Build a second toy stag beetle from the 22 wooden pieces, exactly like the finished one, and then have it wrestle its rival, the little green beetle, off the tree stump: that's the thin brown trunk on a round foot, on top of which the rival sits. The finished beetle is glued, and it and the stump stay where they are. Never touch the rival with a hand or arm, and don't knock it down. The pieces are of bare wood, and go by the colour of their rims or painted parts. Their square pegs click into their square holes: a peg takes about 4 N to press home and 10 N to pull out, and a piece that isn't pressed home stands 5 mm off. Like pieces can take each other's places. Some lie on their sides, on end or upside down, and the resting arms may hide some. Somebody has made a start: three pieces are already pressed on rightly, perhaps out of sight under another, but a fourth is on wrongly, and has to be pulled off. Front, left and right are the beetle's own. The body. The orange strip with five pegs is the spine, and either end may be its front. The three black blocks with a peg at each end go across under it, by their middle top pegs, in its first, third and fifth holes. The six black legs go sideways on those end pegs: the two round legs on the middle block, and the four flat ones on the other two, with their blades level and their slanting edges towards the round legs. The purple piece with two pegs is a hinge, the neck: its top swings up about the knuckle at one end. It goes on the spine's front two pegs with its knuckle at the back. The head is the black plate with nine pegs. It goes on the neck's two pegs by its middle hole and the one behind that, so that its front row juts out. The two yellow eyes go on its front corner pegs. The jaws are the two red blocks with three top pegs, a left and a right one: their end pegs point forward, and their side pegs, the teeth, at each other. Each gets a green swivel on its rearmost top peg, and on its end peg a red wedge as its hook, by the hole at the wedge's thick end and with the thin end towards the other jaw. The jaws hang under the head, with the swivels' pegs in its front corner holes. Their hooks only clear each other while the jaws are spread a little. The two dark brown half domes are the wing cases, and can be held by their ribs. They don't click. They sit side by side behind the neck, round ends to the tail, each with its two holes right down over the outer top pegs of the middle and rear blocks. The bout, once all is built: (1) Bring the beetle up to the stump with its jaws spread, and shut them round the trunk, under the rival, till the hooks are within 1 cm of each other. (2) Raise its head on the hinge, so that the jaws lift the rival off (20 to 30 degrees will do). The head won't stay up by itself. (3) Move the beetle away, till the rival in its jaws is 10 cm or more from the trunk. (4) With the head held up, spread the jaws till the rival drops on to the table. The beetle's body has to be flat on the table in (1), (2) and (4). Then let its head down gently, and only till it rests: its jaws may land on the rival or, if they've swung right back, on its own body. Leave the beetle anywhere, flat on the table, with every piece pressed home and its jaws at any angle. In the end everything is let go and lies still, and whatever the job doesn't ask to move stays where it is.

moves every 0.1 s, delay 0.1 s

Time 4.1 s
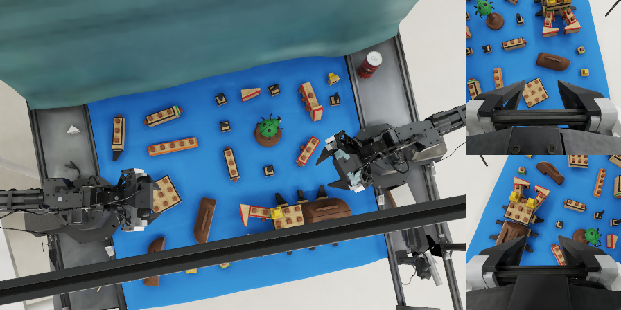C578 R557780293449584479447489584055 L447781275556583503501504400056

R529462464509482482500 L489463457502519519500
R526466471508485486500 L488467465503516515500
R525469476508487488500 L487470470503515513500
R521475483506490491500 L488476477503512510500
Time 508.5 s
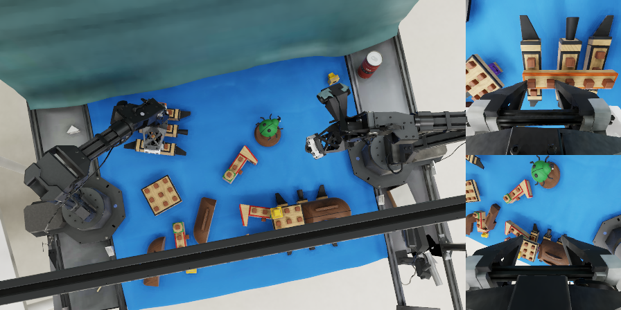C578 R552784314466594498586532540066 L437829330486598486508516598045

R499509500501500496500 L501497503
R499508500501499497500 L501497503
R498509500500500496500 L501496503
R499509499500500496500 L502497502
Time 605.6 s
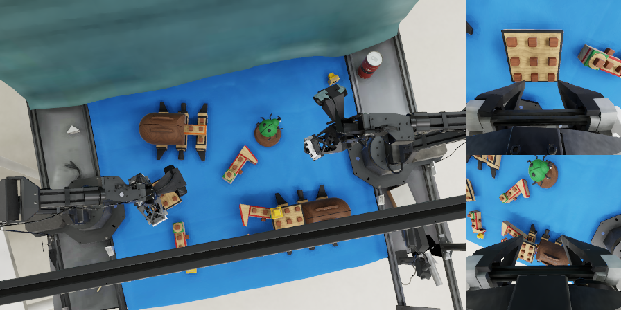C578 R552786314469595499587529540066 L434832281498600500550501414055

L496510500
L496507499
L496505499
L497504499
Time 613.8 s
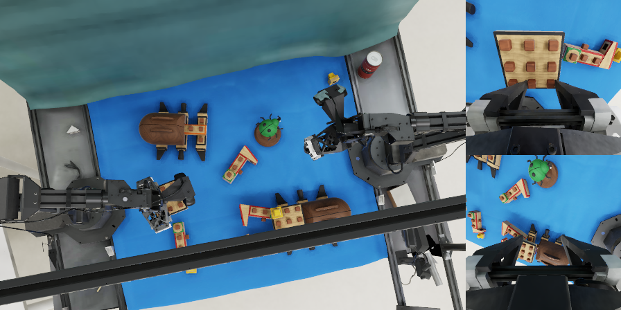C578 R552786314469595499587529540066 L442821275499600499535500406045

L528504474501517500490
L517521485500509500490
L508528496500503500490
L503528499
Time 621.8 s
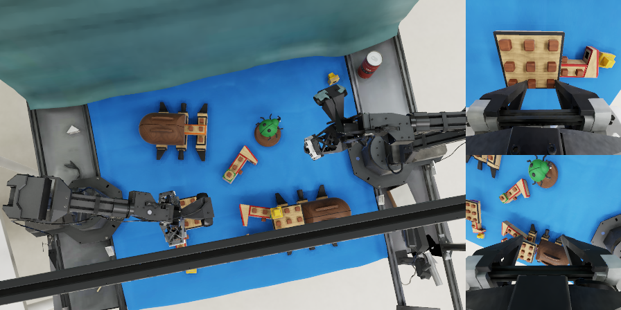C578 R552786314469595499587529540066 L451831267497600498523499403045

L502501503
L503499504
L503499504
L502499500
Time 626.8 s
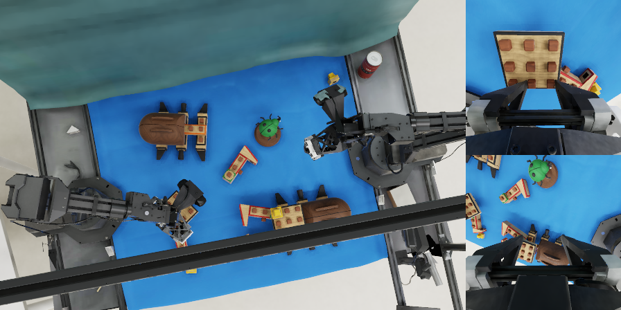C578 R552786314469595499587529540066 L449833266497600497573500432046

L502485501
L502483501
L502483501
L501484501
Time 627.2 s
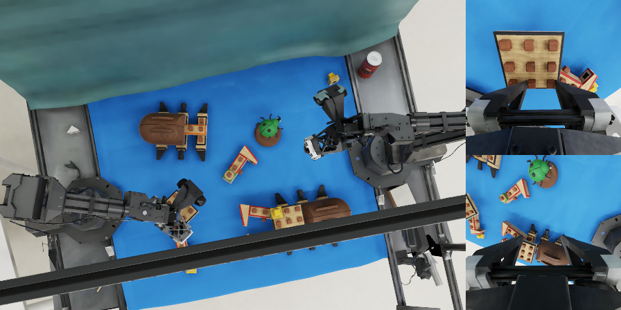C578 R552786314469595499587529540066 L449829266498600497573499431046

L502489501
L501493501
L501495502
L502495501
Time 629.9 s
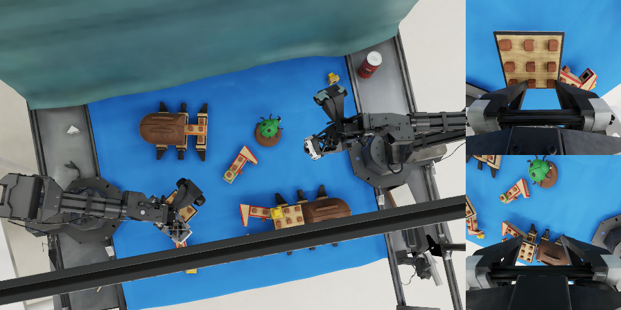C578 R552786314469595499586529542064 L449827266498600497573499431045

R470506499509472496493 L502496502
R464506499510466496500 L501497501
R458511500510462496500 L502497501
R455513501511459496500 L502496501
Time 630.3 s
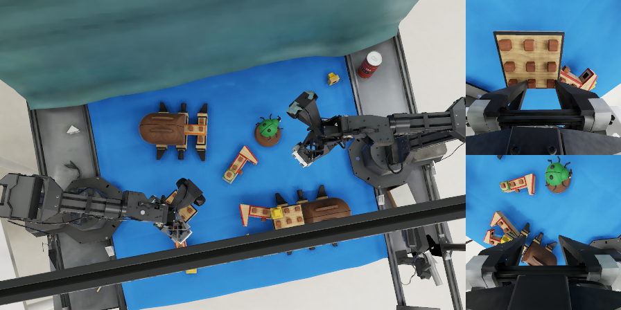C578 R543790313476597499566517573056 L449827266498600497573499431045

R454517501510458496500 L502497501
R454519501509458496500 L502497501
R455524502508458495500 L502497501
R456527502507457495500 L502496502
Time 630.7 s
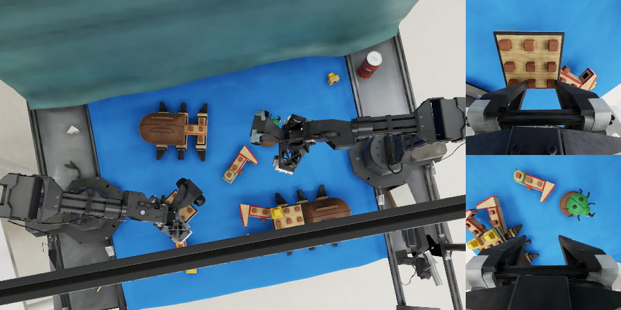C578 R528798313484599500519503598056 L449827266498600497573499431045

R456530502506457496500 L501497501
R458532503505458496500 L502496502
R460535503504458496500 L502496502
R462537503503459497500 L501497502
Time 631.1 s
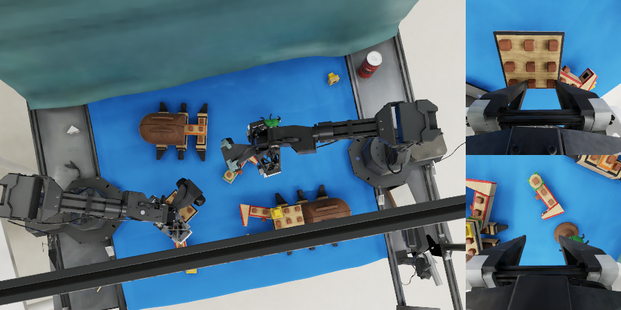C578 R514812314493600502463496593056 L449827266498600497573499431045

R467537504502463497500 L502496501
R471535503501466498500 L502496501
R478531503500473499500 L502497502
R482529502499480500500 L502497502
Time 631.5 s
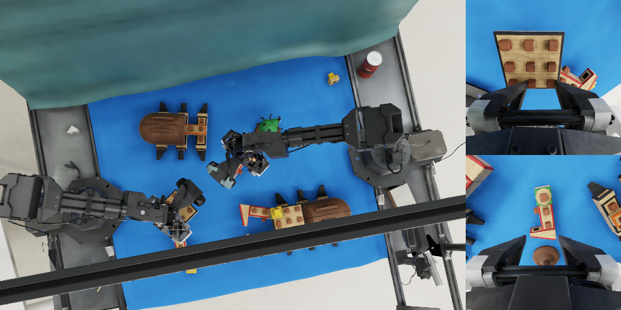C578 R504828315500600503424498565056 L449827266498600497573499431045

R488523501499490501500 L502497501
R493519501499496502500 L501497502
R495507500 L502496501
R497498500 L502497501
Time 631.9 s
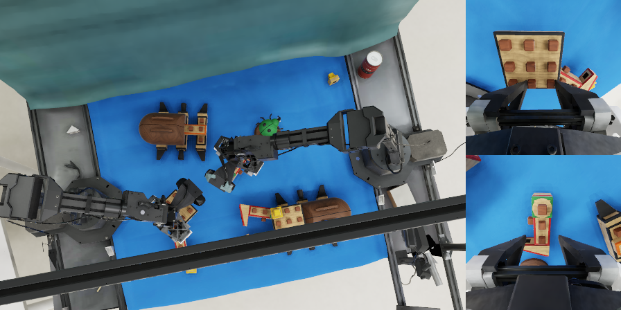C578 R501838316500600503416499554056 L449826266498600497573499431045

R500495500 L502497501
R502495500 L501497501
R501494500 L500498501
R501494501 L502497501
R502494500 L501498501
R502494500 L500498501
R502495501 L501498501
R502495500 L501498501
R502495500 L501497501
R501494500 L501497500
R501494500 L501498501
R502494500 L501498501
R501494500 L501497500
R502494500 L501498501
R501494501 L501498501
R502494500 L501498501
R502494500 L501497501
R501494500
R501494501
R502495500 L501498501
R502494499
R502494499
R501494500
R501494499
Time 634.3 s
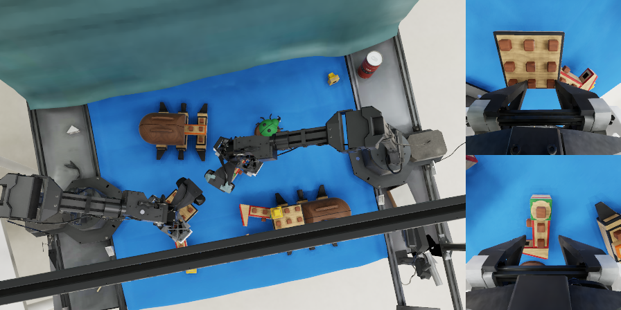C578 R500839315500600502416499554056 L449826266499600497573499432045

R500493501
R501493500
R501494500
R500493501
R504494501499502500500
R506493502498504499500
R507493503498505499500
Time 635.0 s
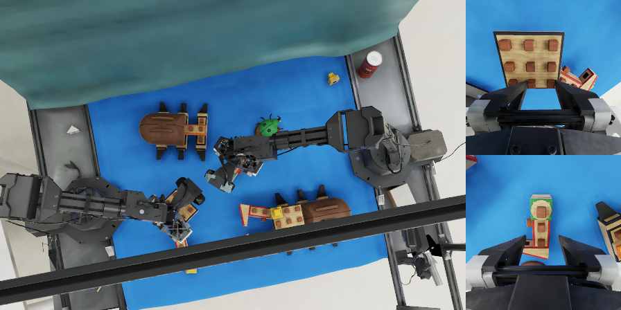C578 R501840316500600502416499554056 L449826266499600497573498432045

R505496502498504500500
R502498500
R501500500
R500499500
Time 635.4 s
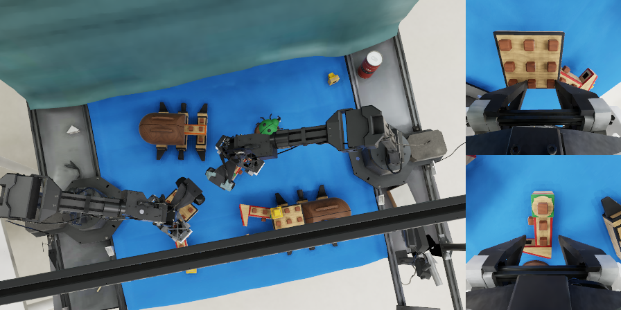C578 R502841316502600501418501557056 L449826266499600497573498432045

R501501500
R501503499
R502503499
R502504500
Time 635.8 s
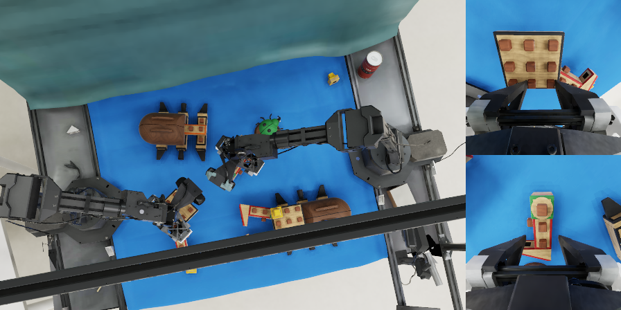C578 R502842316501600501418501557056 L449826266499600497573498432045

R501504499
R501504500
R502504499
R501504499500500500500
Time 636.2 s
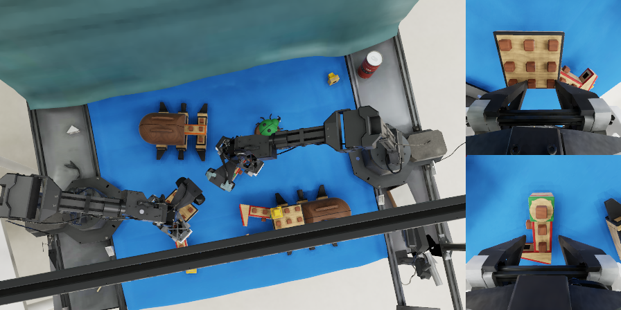C578 R502844316501600501418501557056 L449826266499600497573498432045

R502503499
R502503500
R501501499
hold
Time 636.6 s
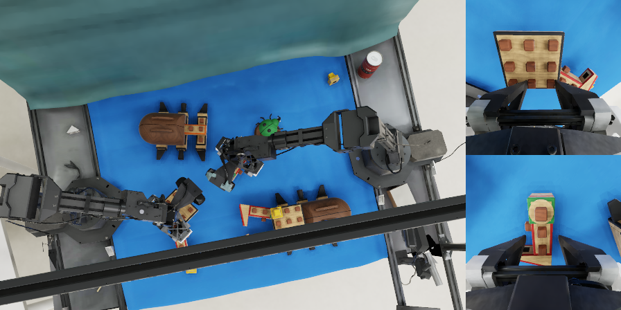C578 R502846316501600501418501557056 L449826266499600497573498432045

hold
R501498499
R501498499
R501497499
R501497499
R501497498
R501498499
R501497499
R501497500
R500496499
R500497499
R501497499
R501496499
R501496500
R501497500
R500496500
R500496499
R500496499
R501497500
R501498499
R500497499
R499496499
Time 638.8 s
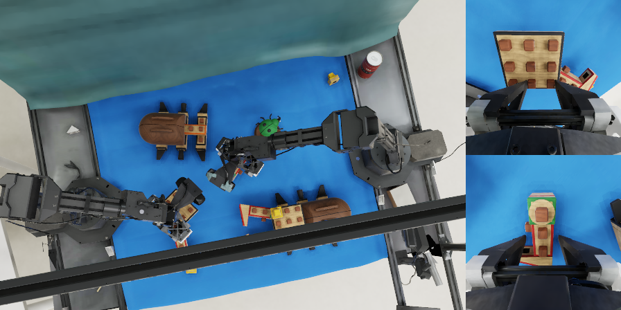C578 R502847316502600501418501557056 L449826266499600497573498432045

R500497499
R500497499
R499497500501499502500
R497497499501498502500
R498497501
R499496499
R499497500
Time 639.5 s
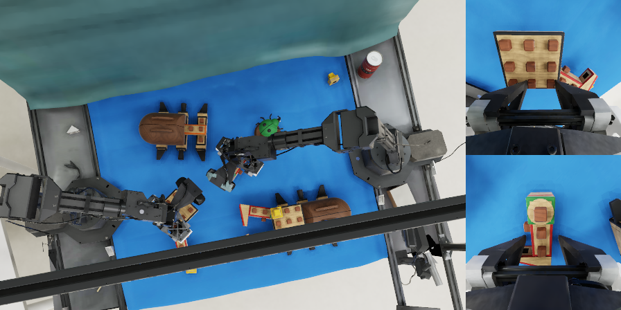C578 R502847317501600502417500556056 L450826266499600497573498432045

R500497499
R500497499
R500497499
R499496499
R499496500
R499496500
R500497499
R499497499
R500497499
R500497499
R499496499
R499497499
R500497499
R500497499
R499497500
R500497499
R499497499
R500497500
R499496498
R500496499
R500497500
R499496499
R500497499500500501460
R500497499500500500460
R499496500500499501460
R500497500500499501469
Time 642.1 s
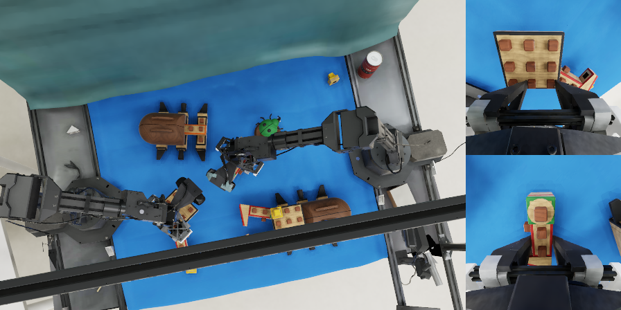C578 R502847317501600502417500556031 L450826266499600497573498432045

R499496498500500501469
R499496499500500501469
R500496499
R500497500
R500497500
R499496499
R499496499
R499496500
R499496499
R500497499
R499497499
R501497500
R500497499
R500497499
R500498499
R500498499
R499497499
R500496499
R499497498
R500496499
R499497499
R500498499
R499496499
R499496499
R500497499
R500497499
R500497499
R499497499 L500490500
R500498499 L500481501
R500496499 L501468501501500496490
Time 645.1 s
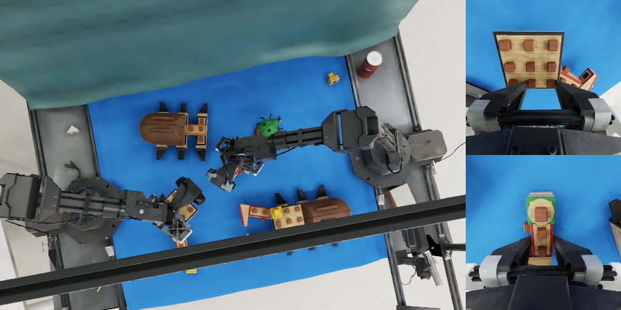C578 R502847317501600502417500556031 L449824266499600497573498432045

R499497498 L503459501501501493490
R500487499 L503450502501502489490
R498475499 L501444504502502485490
R496464498500503502490 L498444506502502484490
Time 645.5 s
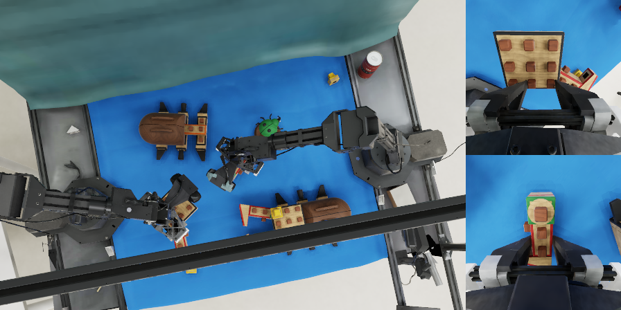C578 R502847317502600502417501556031 L450810267508600498572493431045

R490456496500506503490 L496447506502501484490
R477461487500518504490 L494454505502501486490
R469469480500528503490 L494460505502501488490
R465480473500534503490 L495469504501501490490
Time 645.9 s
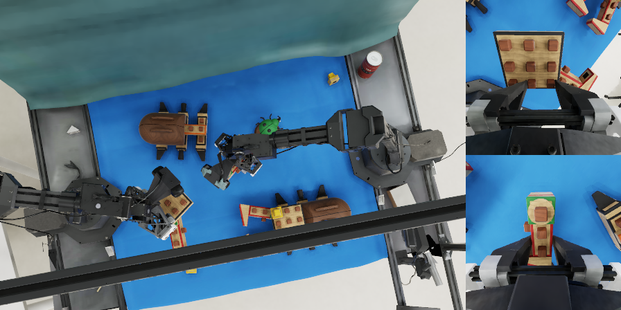C578 R499836315501600502427500569031 L448793269526597499569481430045

R466488471499535501490 L496475504501501492490
R469492474499533502490 L498485502501501495490
R473495476499530501490 L501493501
R480505482499522501490 L502498499
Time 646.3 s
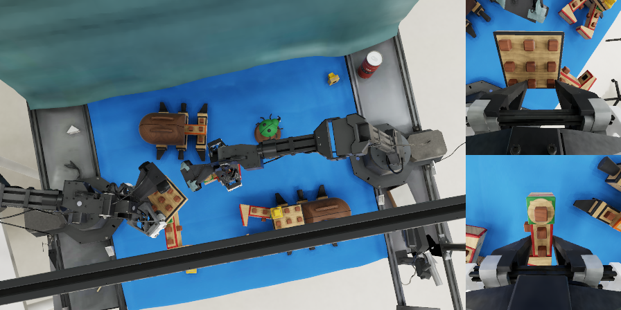C578 R489833306501600501464499593031 L446785270534594500567476430045

R484512487500515502490 L502500499
R489517492500508502490 L503498500
R491518495500503503490 L503499500
R493510497 L503500500
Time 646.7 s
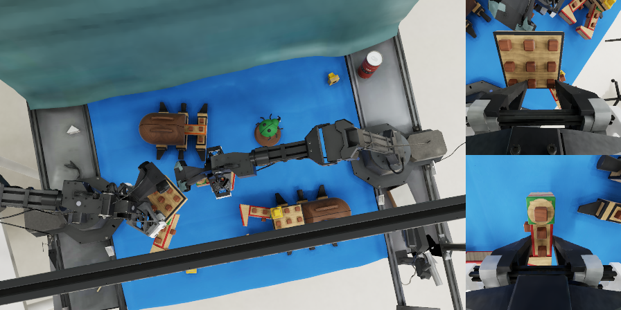C578 R486838302502600501480499598031 L446785270534594500567475430045

R496504499 L503499500
R499501498 L502500500
L502500499
L503499500
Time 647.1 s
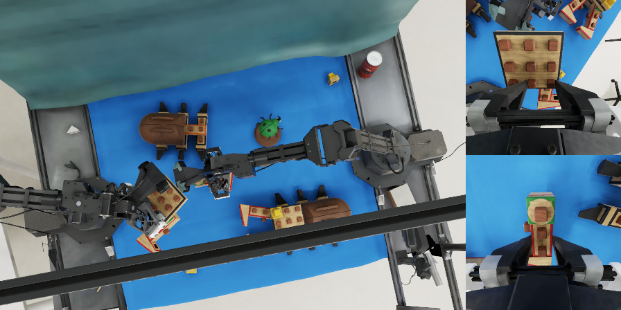C578 R484840302500600501480499598031 L446785270534594500567475430045

R499501498 L503499500
L503499500
L502500499
R500501498 L503500500
L503500499
L502501499
L503499499
L502499500
L502499500
L503499500
L502500499
L503499499
L503500499
L503499499
L503500500
L503500499
L503500500
L503500500
L503499499
L503499500
R501503500 L502500499
R501506501499500499490 L503500499
R501505501 L503500499
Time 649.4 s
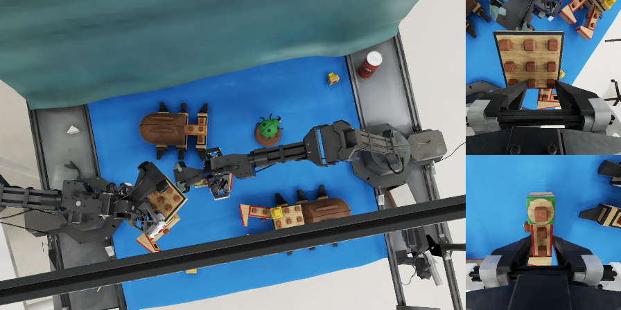C578 R484840301499600501481499598031 L446785270534594500567475430045

R502508501 L503499499
R502509503 L503500500
R502509502 L503500500
R503511503499500497490 L503500499
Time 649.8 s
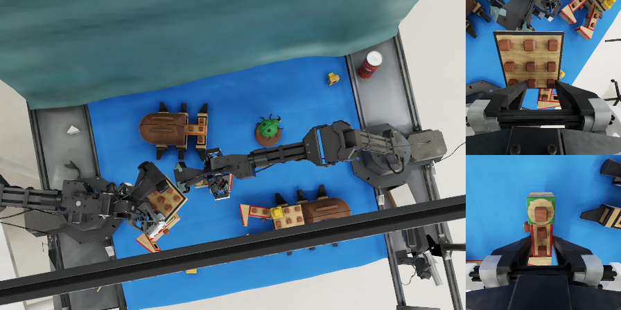C578 R484841301499600501481499598031 L446785270534594500567475430045

R503511503 L503500500
R502508503 L503500500
R500506503 L503500499
R500506504 L503500500
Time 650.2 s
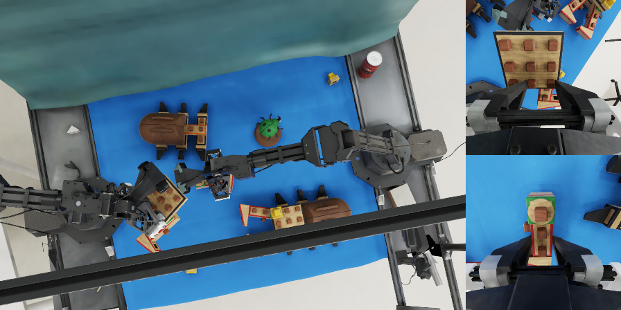C578 R485843301501600500481500598031 L446785270534594500567475430045

R500507504 L503500500
R501508503 L503499499
R501510503 L503500500
R502509503 L503500500
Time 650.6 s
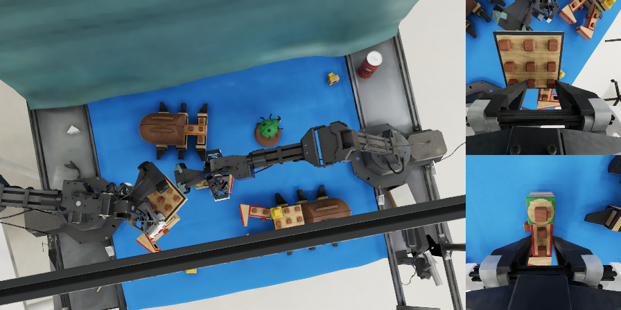C578 R485845301501600500481500598031 L446785270534594500567475430045

R502509504 L503500499
R501509503 L503500500
R502510503 L503500500
R501509503 L503500499
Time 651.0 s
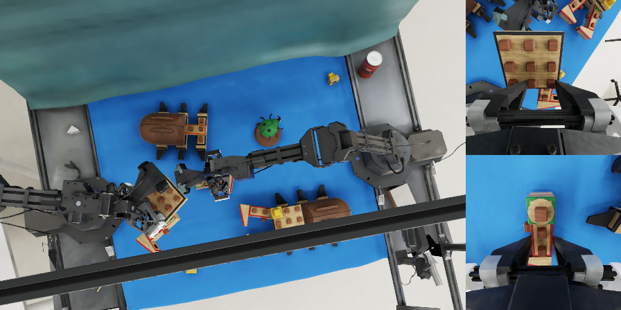C578 R485847301501600500481500598031 L446785270534594500567475430045

R502509504 L503500500
R502509503 L503500500
R500500500 L503500499
R500500500500500500490 L503500500
R501500499 L502500500
L503500499
L503500499
L502500499
R500500501500500500525 L503499499
R500499500500500500525 L503500500
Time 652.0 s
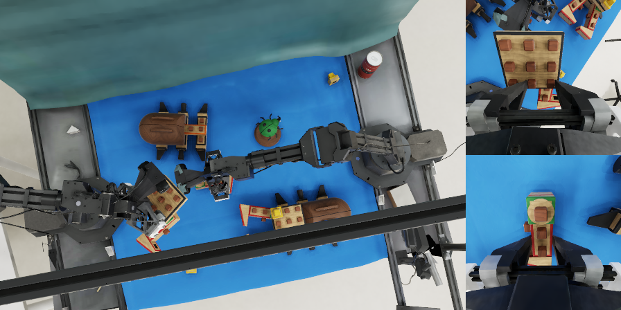C578 R485847301501600500481500598032 L446785270534594500567475430045

R500499501500500500521 L503499500
L503499500
L503500499
L503500499
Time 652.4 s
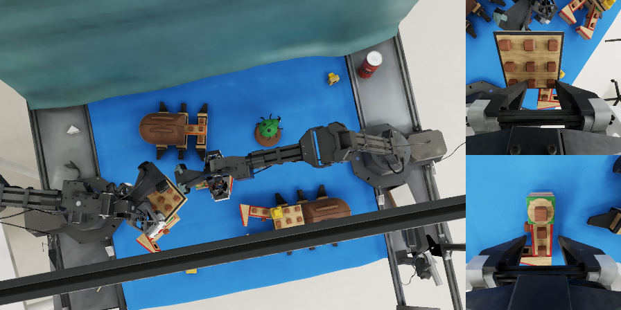C578 R485847301501600500481500598054 L446785270534594500567475430045

L503500499
L503500500
L503500499
L503500499
L503500500
L503500499
L503499499
L503500499
L503499499
R499485501 L503500500
R501473500 L503500500
R503457501 L503500500
R503445501500500504500 L502501499
R519452502500500505500 L503500499
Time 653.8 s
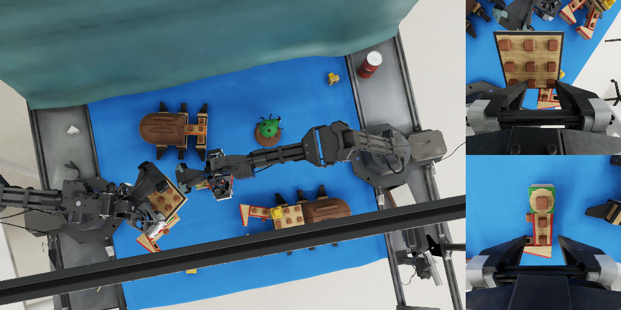C578 R487841301504600500481501598054 L446785270534594500567475430045

R533463504500500505500 L503500500
R544459507500500505500 L502513496501504508490
R546448507500500507500 L501524492500507515490
R547440506499500508500 L498537488499511524490
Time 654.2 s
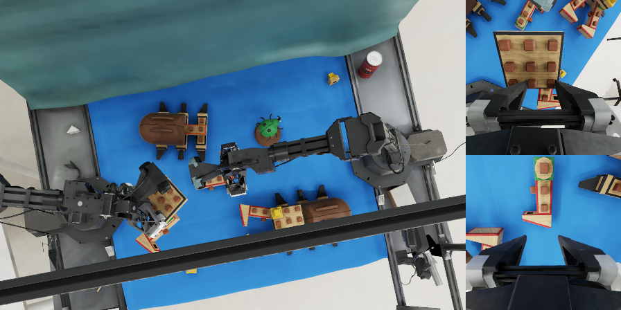C578 R498826302498600500481500598054 L446787270530595500567479429045

R548439508499500509500 L495545485499512529490
R551445507499500508500 L491548483497514533490
R555450509500500508500 L487548481496515535490
R558457510500500508500 L483545481494514536490
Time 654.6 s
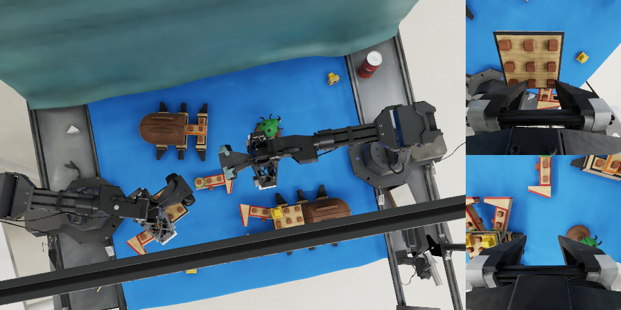C578 R516804304487599498480499598054 L443802266495600496561500421045

R560463511500500507500 L480542481493514536490
R556471510500500507500 L479536483492512534490
R553480509500500506500 L479532485492511531490
R545488509500501505500 L484530489494507522490
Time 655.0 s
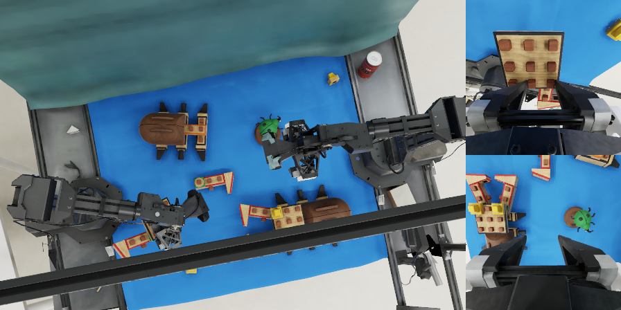C578 R537789307476597497480498598054 L437816261454589491545515412045

R540494507500501504500 L488531492496504514490
R533498507500501502500 L492529494497503508490
R527502506501501501500 L492527497499502505490
R514505504 L494516497499501503490
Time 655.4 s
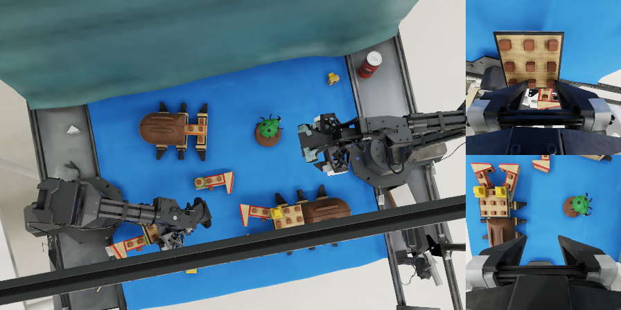C578 R552784310468595496480497598054 L436825259442581490539516409045

R504507502 L493508498500501503490
R498509501501500497500 L492503498499501503490
R496508501500500497500 L492502498499501503490
R496509501500501497500 L492502498500501503490
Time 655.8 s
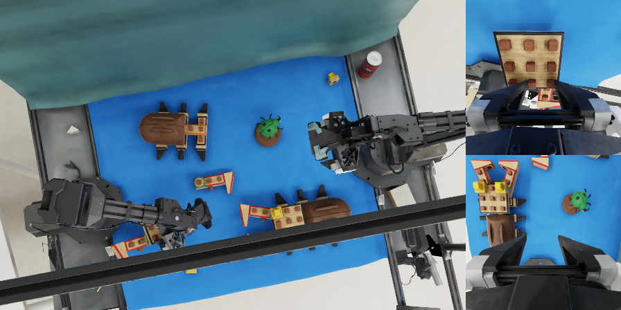C578 R555783310466594497480496598054 L436828259442581490539516409045

R496509501500501496500 L492501498500501503490
R495508500500501497500 L492502498500501503490
R495507501500501497500 L494502498
R494508500500501497500 L492502498500501503490
R495509500500501497500 L494501498
R495508501501501497500 L492502499500501503490
R495508501501500497500 L494502498
R495508501501501497500 L493502498500501503490
R495507500500501497500 L493501498500501503490
R495508500500500497500 L493502499500501503490
R495508500500500497500 L493502498500501503490
R495508501501501497500 L493502498
R495508500500501497500 L493501498
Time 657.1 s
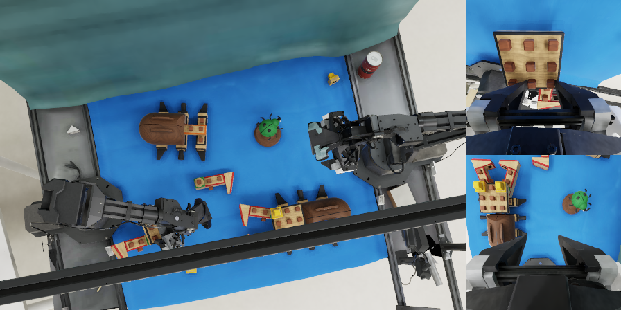C578 R555784311466594496480497598054 L435828259441580489538516409045

R495508500500501497500 L494501499
R495508500500501497500 L494501498
R495508500501500496500 L494501498
R495508500500501497500 L494501498
R496508500500501497500 L494501499
R495508500500501497500 L494501499
R495508500501500497500 L494501498
R495508500501500497500 L495501499
R495508500501500497500 L496500499
R494508501500501497500 L496500499
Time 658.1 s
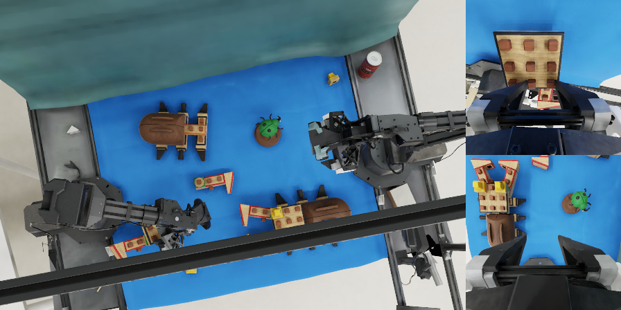C578 R555783311466594497480496598054 L435828258440580490538517409045

R495508500500501497500 L495501499
R495508500500501496500 L495502499499501500490
R495508500500501497500 L495503499499500499490
R495508500500501497500 L495503499
R495509500500500497500 L496504499
R495509500500500496500 L496505500
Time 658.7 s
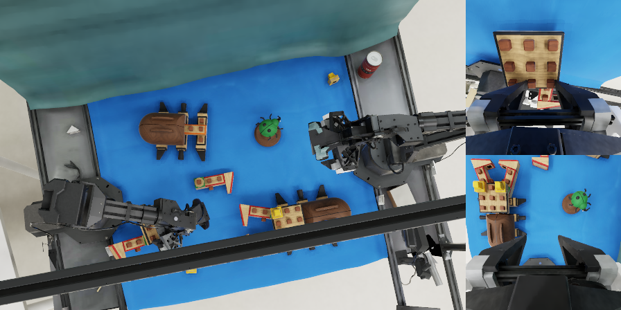C578 R555783311466594497480496598054 L433830258440580489538516409045

R495508501501501496500 L498504499
R495508500500501497500 L498504499
R495508500501501497500 L498505499
R495508500500501497500 L498507499
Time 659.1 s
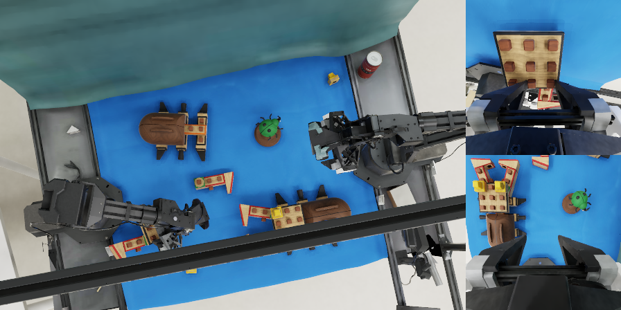C578 R555784311467594497480496598054 L433831258442580489538516409045

R494508500500501497500 L498506499
R495508500500501497500 L497506499
R495508500500501497500 L497506499
R494507499500501497500 L497507500
